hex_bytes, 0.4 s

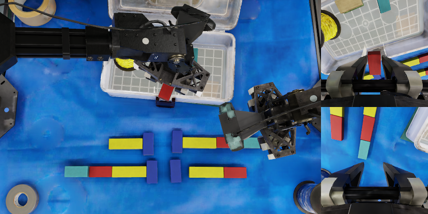R 225 701 106, -2 100 0, -22 0 97, 40. L 20 676 204, -1 100 0, 91 1 -41, 26. Camera 787, 0 98 21, 100 0 0

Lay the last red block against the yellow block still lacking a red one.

7F0A286D07F682C5D55D762B709802800801A32C59
